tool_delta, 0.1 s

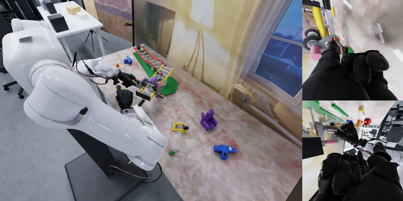R -193 619 615, -65 36 67, -32 66 -67, 38, tips -21 -126 181, -17 -177 185, -18 -134 104, -4 -136 98, 14 -135 95. L -99 659 723, 83 -2 -55, 37 76 53, 22, tips 12 138 193, 11 171 182, 1 131 108, 14 131 99, 30 132 94. Camera 773, 0 75 66, 100 0 0

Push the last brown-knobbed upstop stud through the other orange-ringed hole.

R500500500500500500503t500500500i500500500l500500500 L500499508500500500486t500500500i500500500
